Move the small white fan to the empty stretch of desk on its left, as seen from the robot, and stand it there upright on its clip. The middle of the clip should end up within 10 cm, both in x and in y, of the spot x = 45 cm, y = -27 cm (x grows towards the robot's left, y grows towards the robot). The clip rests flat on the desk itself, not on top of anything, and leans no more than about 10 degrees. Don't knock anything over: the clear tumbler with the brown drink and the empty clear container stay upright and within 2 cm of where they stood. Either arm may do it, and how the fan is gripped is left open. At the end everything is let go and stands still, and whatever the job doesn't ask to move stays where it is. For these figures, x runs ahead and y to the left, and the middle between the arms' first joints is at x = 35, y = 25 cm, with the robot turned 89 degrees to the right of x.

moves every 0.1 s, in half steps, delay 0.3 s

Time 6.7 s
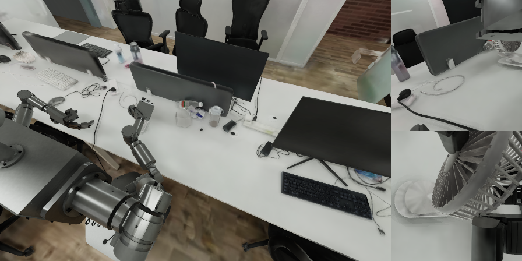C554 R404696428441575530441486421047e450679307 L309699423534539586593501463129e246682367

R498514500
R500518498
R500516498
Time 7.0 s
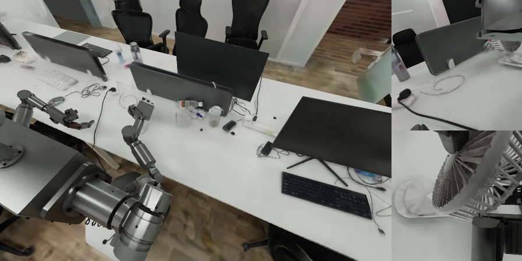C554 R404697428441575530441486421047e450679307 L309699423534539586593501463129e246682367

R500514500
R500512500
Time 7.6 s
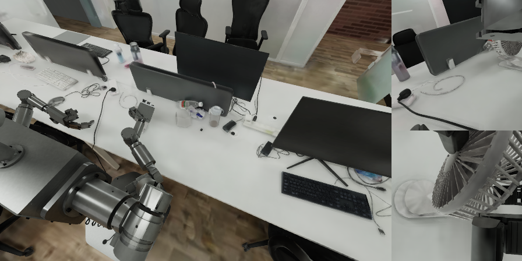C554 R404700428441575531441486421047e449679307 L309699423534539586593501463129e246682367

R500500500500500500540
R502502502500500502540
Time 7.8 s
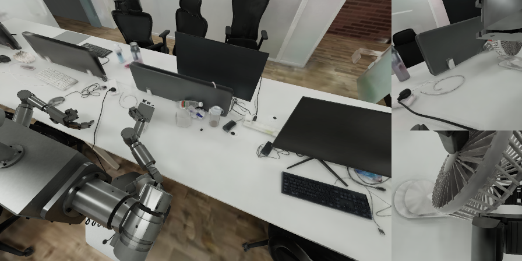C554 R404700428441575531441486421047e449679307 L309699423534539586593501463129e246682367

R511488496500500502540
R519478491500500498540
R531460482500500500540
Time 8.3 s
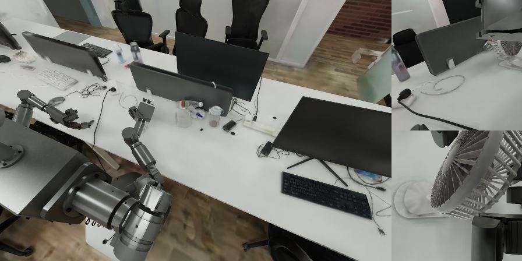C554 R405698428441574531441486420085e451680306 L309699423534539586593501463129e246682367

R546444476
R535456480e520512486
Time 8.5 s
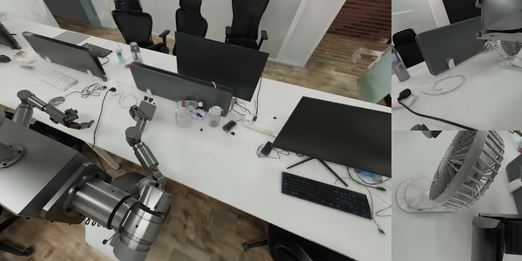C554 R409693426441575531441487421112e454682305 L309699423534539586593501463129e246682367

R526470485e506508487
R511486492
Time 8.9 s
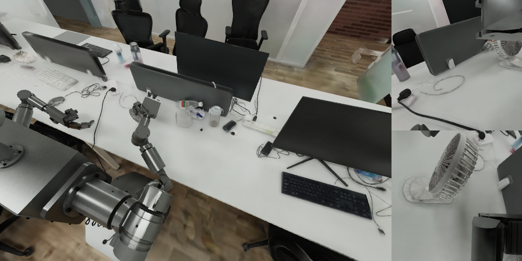C554 R418682421441575531441487420115e461685302 L309699423534539586593501463129e246682367

hold
hold
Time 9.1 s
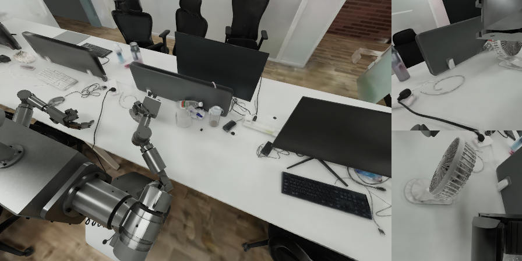C554 R418681421440574531441486420115e461685301 L309699423534539586593501463129e246682367

hold
hold
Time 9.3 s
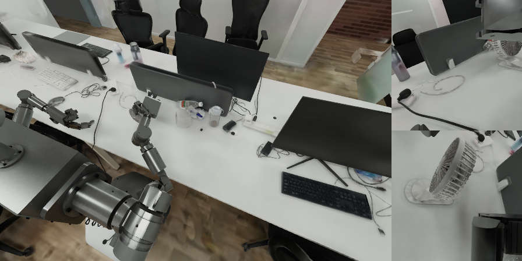C554 R418681421440574531441486420115e461685301 L309699423534539586593501463129e246682367

hold
hold
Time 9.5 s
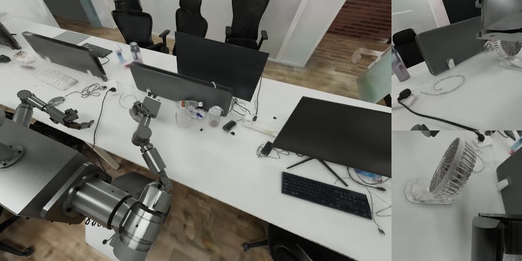C554 R418681421440574531441486420115e461685301 L309699423534539586593501463129e246682367

hold
hold
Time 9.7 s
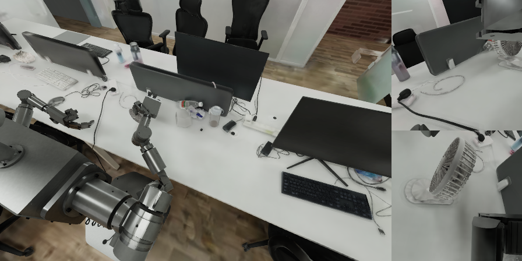C554 R418681421441574531441486420115e461685301 L309699423534539586593501463129e246682367

hold
hold
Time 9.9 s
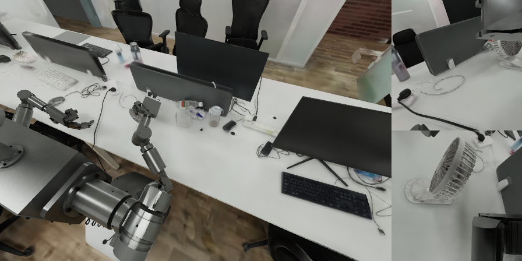C554 R418681421441574531441486420115e461685301 L309699423534539586593501463129e246682367

hold
hold
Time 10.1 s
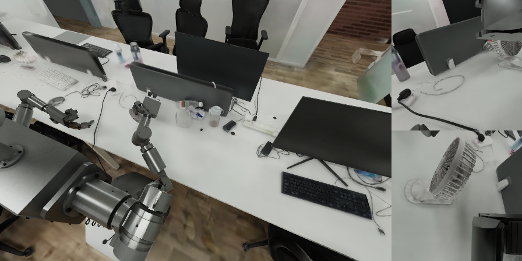C554 R418681421441574531441486420115e461685301 L309699423534539586593501463129e246682367

done
